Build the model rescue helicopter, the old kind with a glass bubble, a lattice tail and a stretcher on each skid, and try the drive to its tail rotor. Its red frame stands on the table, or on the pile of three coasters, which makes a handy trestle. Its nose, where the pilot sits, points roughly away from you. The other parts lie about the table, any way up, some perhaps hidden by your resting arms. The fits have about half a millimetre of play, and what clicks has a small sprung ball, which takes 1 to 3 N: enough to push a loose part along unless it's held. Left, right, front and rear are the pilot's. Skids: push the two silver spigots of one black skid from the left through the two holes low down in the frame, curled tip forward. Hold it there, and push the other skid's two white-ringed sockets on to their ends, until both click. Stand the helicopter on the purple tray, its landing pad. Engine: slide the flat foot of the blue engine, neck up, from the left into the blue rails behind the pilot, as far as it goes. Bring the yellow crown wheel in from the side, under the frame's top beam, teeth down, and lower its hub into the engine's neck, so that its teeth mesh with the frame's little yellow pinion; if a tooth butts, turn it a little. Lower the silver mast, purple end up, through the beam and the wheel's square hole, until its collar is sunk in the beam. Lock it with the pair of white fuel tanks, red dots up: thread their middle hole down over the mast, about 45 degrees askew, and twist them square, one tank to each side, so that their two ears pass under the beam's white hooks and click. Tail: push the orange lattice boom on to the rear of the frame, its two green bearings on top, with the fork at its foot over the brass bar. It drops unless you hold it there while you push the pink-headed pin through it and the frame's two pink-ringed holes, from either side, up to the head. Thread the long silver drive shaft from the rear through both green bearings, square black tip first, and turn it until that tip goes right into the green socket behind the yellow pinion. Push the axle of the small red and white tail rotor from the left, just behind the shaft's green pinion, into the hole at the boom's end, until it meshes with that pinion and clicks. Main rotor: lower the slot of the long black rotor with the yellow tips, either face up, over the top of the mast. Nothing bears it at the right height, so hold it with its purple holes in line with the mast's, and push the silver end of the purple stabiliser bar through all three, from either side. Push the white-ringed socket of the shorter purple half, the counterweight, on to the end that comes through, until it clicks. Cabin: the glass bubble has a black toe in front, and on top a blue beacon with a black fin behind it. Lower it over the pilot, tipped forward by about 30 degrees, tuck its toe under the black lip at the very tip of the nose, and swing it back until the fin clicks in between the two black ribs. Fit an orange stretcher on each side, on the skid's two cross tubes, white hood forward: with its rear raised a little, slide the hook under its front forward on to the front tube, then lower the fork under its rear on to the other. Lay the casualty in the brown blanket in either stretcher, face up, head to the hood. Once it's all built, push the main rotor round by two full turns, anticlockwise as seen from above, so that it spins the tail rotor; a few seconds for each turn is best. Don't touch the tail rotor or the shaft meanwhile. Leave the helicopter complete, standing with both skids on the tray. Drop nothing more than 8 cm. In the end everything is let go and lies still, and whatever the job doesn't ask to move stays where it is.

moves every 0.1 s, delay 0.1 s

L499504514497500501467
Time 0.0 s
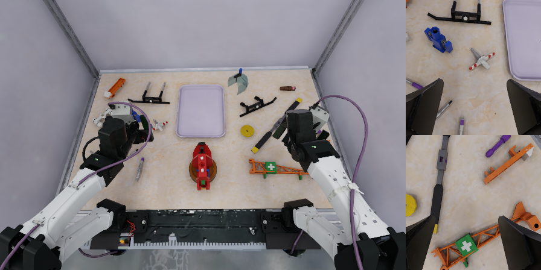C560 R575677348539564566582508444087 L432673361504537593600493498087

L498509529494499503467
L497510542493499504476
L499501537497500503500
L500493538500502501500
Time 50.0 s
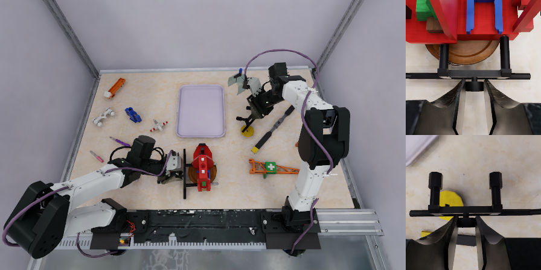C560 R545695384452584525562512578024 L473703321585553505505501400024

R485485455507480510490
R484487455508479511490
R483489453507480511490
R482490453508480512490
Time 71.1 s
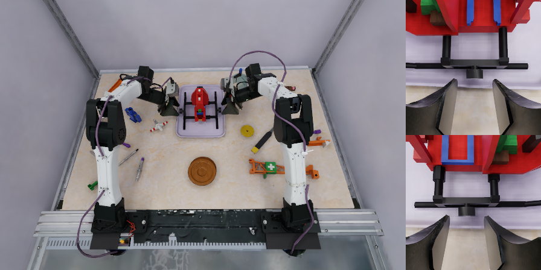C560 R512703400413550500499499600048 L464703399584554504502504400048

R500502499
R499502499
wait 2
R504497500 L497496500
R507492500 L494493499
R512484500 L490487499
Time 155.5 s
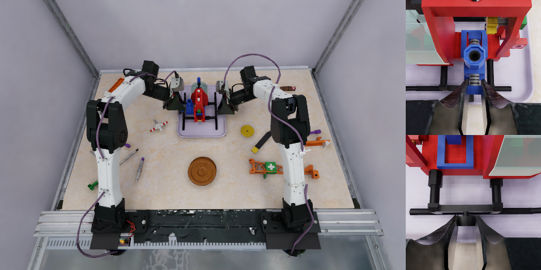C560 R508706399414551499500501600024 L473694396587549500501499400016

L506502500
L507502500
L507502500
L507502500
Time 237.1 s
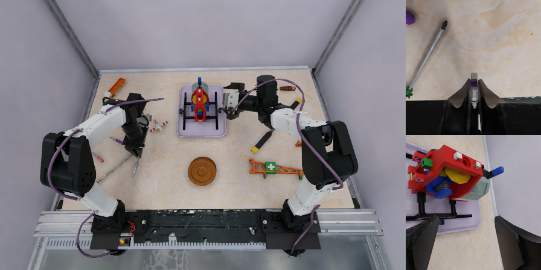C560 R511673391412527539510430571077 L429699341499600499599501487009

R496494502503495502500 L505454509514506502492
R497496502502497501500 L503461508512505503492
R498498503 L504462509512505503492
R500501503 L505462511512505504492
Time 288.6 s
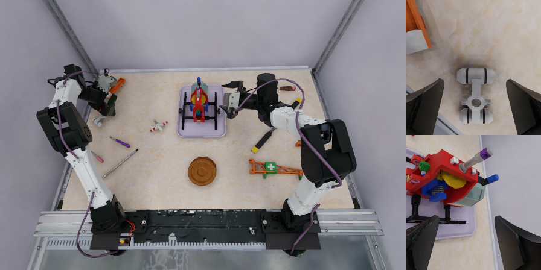C560 R510671392410524536508427568078 L381707404531586540577502436086

L503521502
L503520501
L503518501
L503517501
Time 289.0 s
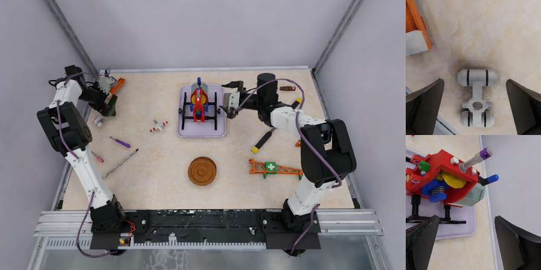C560 R510671392410524536508427568078 L381708405530586541577503436086

L503517501
L503517500
L503515499
L503509499
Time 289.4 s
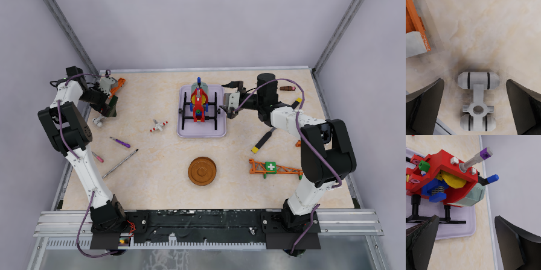C560 R510671392410524536508427568078 L381710405531586540577502436086

L502502500
L502498501
L502498501
L501498501
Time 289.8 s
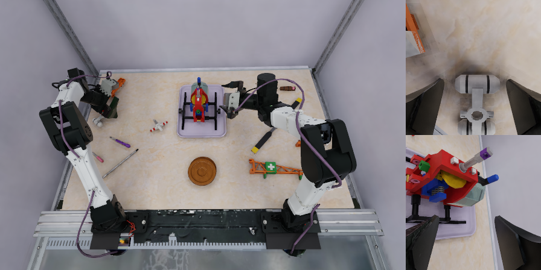C560 R510671392410524536508427568078 L382712405531587539578500437086

L501498500
L501498500
L501498500
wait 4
L500498500501500501460
L500498500501500501460
L500498500501500501460
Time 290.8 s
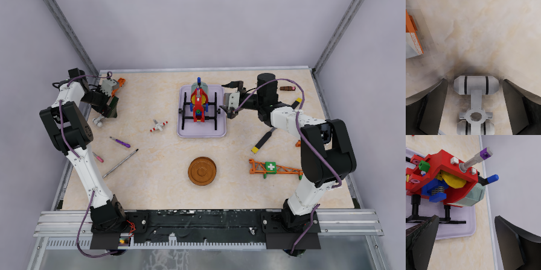C560 R510671392410524536508427568078 L382713405531587539578500437066

L499497501501501501460
L499497501501501501460
L499497501501500501460
L499497501
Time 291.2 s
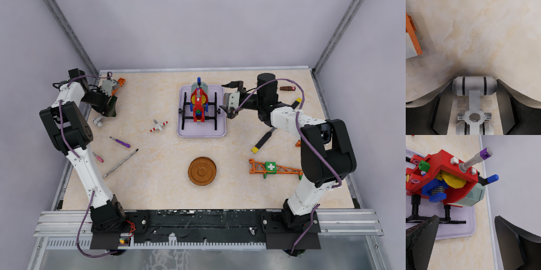C560 R510671392410524536508427568078 L382713405531587539578500437056

L499497501
L499497501
L499497501
L499497501
L499497501
L499497501
L499498501
L499497501
L499498500
L499498500
L498498500
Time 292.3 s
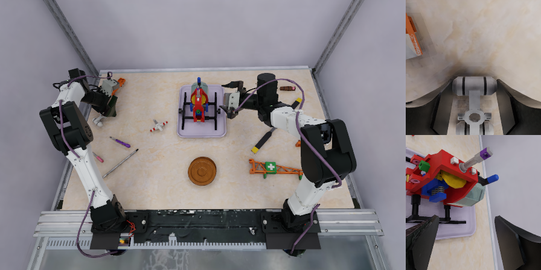C560 R510671392410524536508427568078 L382713405531586539578501437056

L498498500
L498498500
R509491492500502500476 L498493500
R518483484500503500476 L499488500
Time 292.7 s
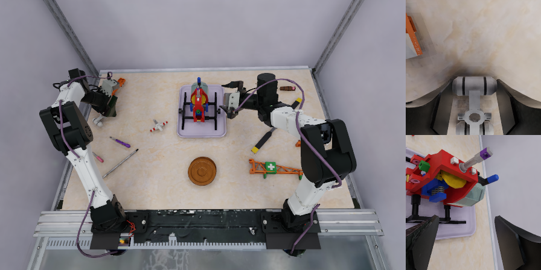C560 R510671392410524536508427568071 L382713405531586539578501437056

R527475476500505500483 L499483500
R524476479500505500500 L499484500
R526472472499505500500 L499474500
R528472465497505500500 L499466500
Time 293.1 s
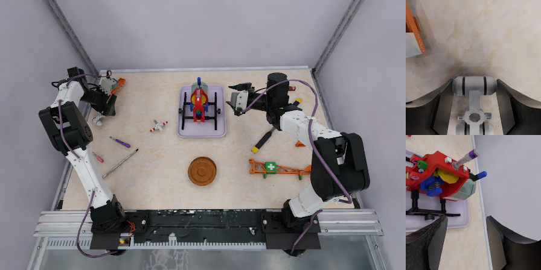C560 R517660386411521541512424564054 L382710405531586540578501437056

R528474460493506500500 L503469498499499500490
R524471461493506500500 L506475496499498501490
R515478466491505501500 L509485492498497500490
R510490471483509503500 L514490491497494500490
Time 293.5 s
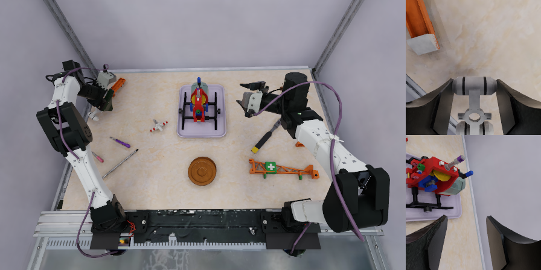C560 R524648376413520546515423562054 L382701406529586542577505437056

R508492475477513506500 L516495489497492500490
R506488478474516509500 L521492488498487501490
R504481478474518511500 L525486491501484502490
R500476480477517512500 L529478492504481502490
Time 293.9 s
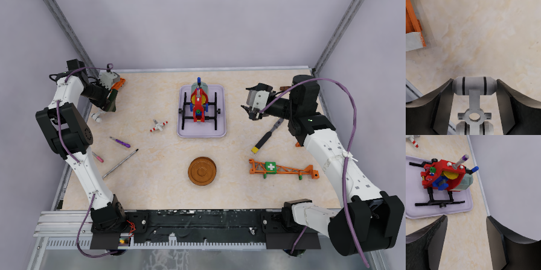C560 R527644368417524551525435572054 L388699401526587541581503441056

R498476482478517512500 L530473495507478502490
R499482486480515510500 L525477497507478501490
R497482487481514511500 L524479498508477499490
R496482486481514511500 L524481498509476498490
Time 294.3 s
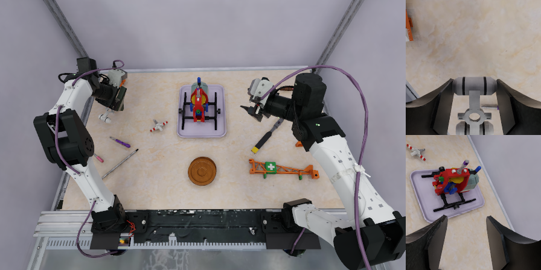C560 R526637362422525557541451577054 L400690397518586548588508453056

R495482486483513511500 L522486497508477498490
R492475484483513513500 L527481497511476496490
R490471482482514516500 L530475498514474494490
R485468480480514518500 L533473496516473491490
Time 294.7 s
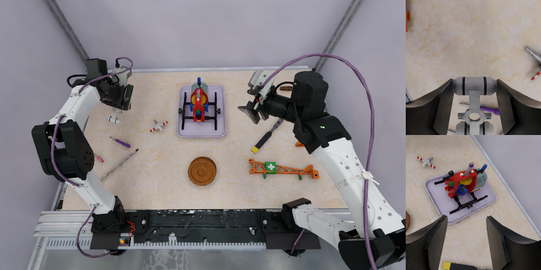C560 R523632357425527560552469579054 L409684393509582557595510470056

R483466479479515520500 L535470497518473489490
R481466480482511517500 L533470499519473486490
R480469482485507513500 L532472500519474484490
R488478489490505509500 L530474501518475482490
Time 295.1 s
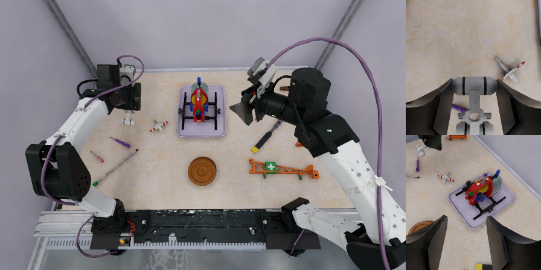C560 R516623350425525561561491579054 L423675388505571570599504489056

R494490497493505505500 L530475501518476481490
R499500503494505502500 L530474502518478479490
R499500504496504501500 L530474501518479478490
R498498504498502501500 L529473502518480476490
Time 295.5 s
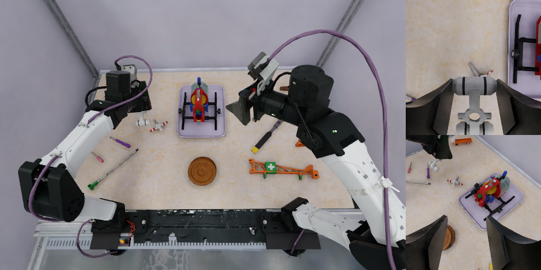C560 R514619347425525561563499578054 L434667384503559580599488505056

R498495503 L528474502518481475490
R499494502 L527474503517482474490
R499494501 L527474503517483473490
R499496501 L527473504516484472490
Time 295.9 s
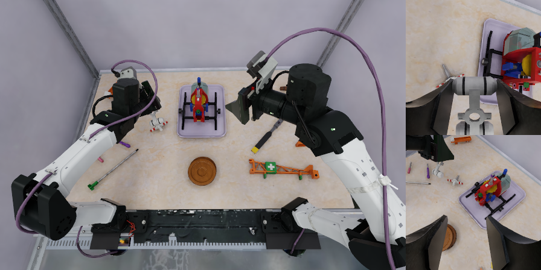C560 R514619348426526562564501577054 L445660380504547588593467513056

R499498501 L527473503516485471490
L526473503515486471490
L525473502515487470490
L525473502514488469490
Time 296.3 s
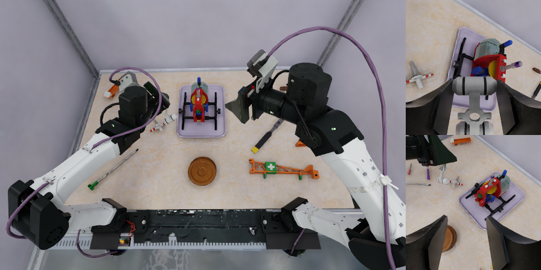C560 R514619348426526562564501577054 L455654377506534594582444515056

L525474502513489469490
L524474502512490468490
L524474502512491468490
L523475501511491467490
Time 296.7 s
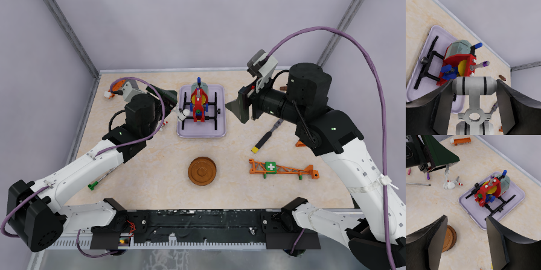C560 R514619348426526562564501577054 L464648375509522597564424512056

L524474500510492467490
L524474500509493467490
L523477500508493467490
L523482501507494467490
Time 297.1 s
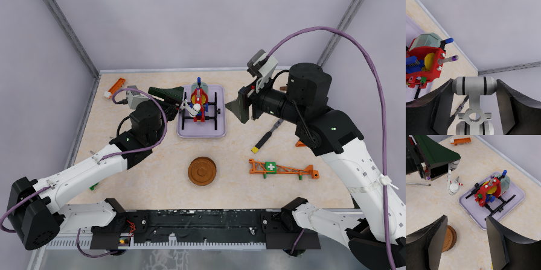C560 R514619348426526562564501577054 L472639371511511599539408506056

L524486501506494468490
L528487501504497473490
L528485500502499479490
L527484500502500484490
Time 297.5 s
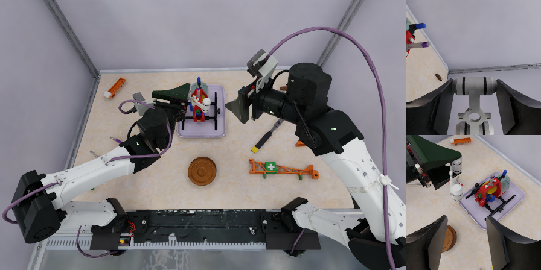C560 R514619348426526562564501577054 L480634369512503599514401501056

L523482502502500486490
L520482503502500489490
L518487504501500493490
L516490505500500495490
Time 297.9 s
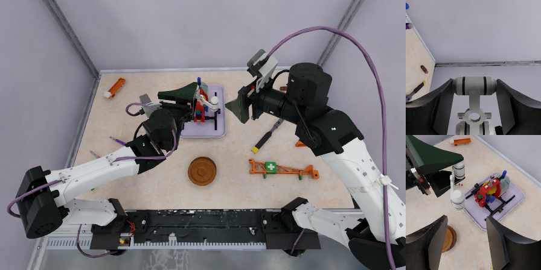C560 R514618348426525562564501577054 L486629366515500599504400499056

L515492505500500497490
L515497505
L515501505
L516502506498500500490
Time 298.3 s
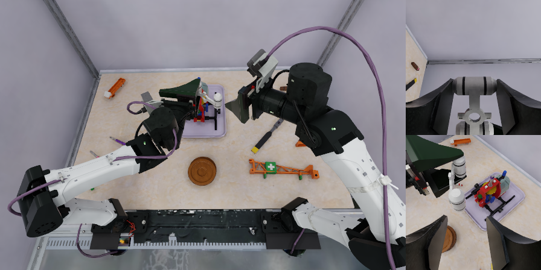C560 R514618348426525562564501577054 L489625365516497599501400497056

L515502506
L512503507
L511505507
L509507508
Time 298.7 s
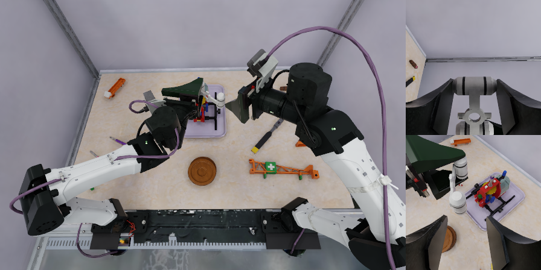C560 R514618348426525562564501577054 L491624365517498598501400497056

L509507508
L508507508
L508506508
L507506507
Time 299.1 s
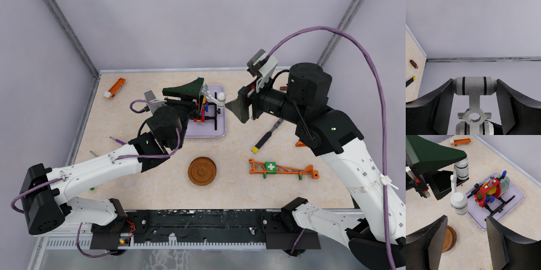C560 R514618348426525562564501577054 L491625365517498599501400498056

L504504504
hold
L499497500
L500497500
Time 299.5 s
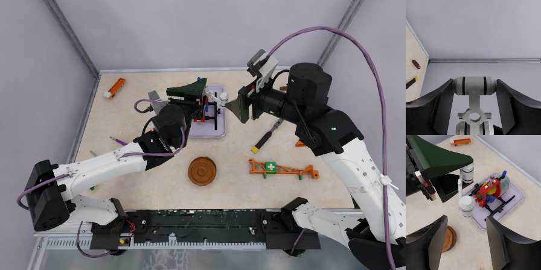C560 R514618348426525562564501577054 L493626367516500599502400499056

hold
hold
hold
hold
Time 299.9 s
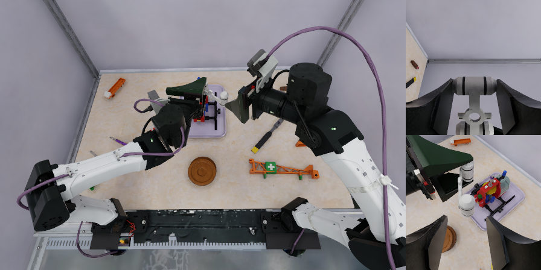C560 R514618348426525562564501577054 L493626367516499599501400499056

R497503503
R494505506
R493506507
R493507506
R493509505
R492512506
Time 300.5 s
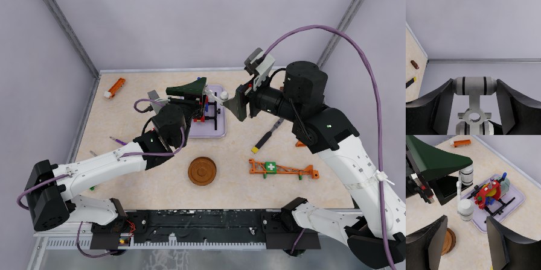C560 R512619350425525562564500577054 L493626367516499599501400499056

R491514507
R491516507
R492514506
R493513505
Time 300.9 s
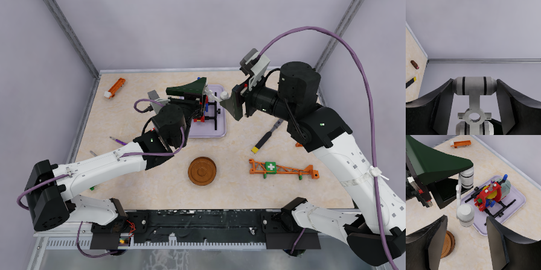C560 R510620352425524562564500577054 L493626367516499599501400499056

R493512505
R493513506
R494512505
R496511503
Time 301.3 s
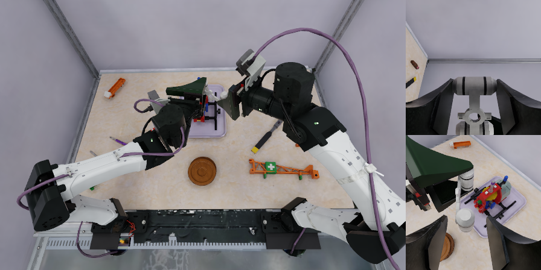C560 R508622353425524562563500577054 L493626367516499599501400499056

R498509501
R498508500
R499509499
R499509499
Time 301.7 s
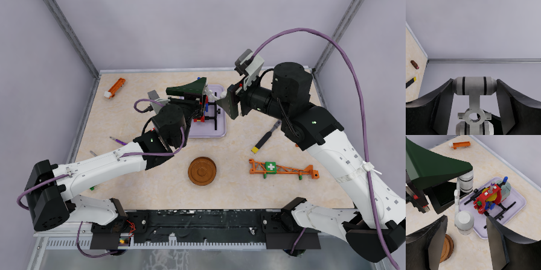C560 R508622354425524562564499577054 L493626367516499599501400499056

R499508499
R500504499
hold
hold
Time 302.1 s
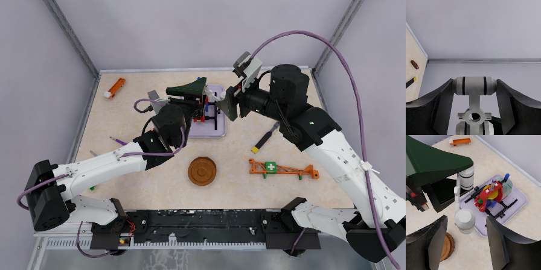C560 R507624354426525562564500577054 L493626367516499599501400499056

hold
hold
hold
R500499500501500500460
R500499500501500500460
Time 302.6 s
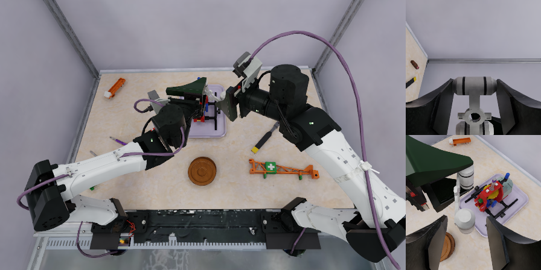C560 R507625354426526562564501577048 L493626367516499599501400499056

R500499500501500500460
R501499500501500500475
R501499500501500500475
R501499500501500500475
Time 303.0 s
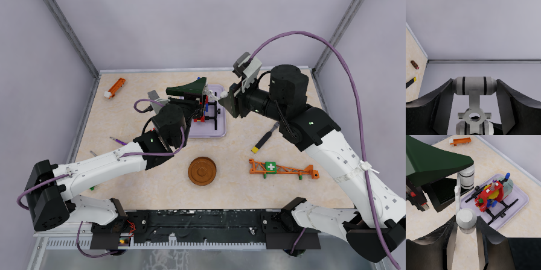C560 R507625354426525562564501577026 L493626367516499599501400499056

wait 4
L499500500500500500521
L499501500500500500521
L499500500500500500520
R500498500
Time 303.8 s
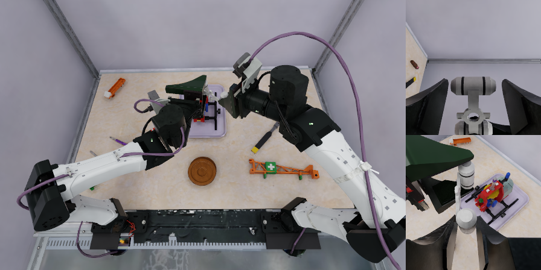C560 R507625353426526562564501577026 L493626367516499599501400499076

R500497500
R500498500
R500498500
R500498500 L497501496
R500498500 L494501493
R500498500 L490501486
R500497500 L488501480
R500498500 L487501480
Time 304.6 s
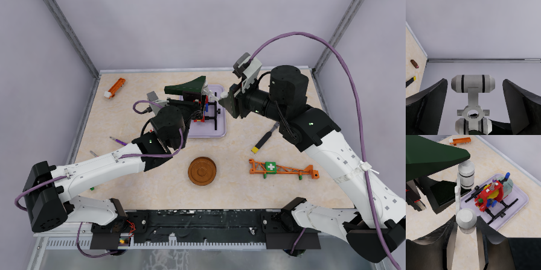C560 R507625353426526562564501577026 L492626365517499599500400499076

R500498500 L488503483
R500498500 L490507488
R500498500 L492510490498499503500
R500498500 L493510490498499504500
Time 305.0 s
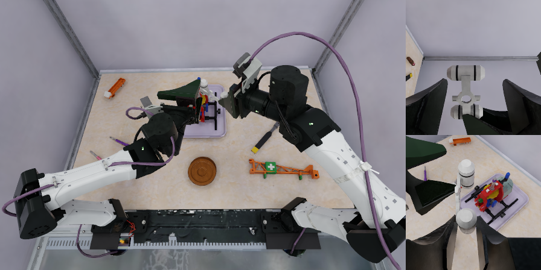C560 R507625353426525562564501577026 L489623360517497599497400497076

R500498500 L493510490498499504500
R500498500 L493510490498499504500
L493511492498499504500
L495512495498499504500
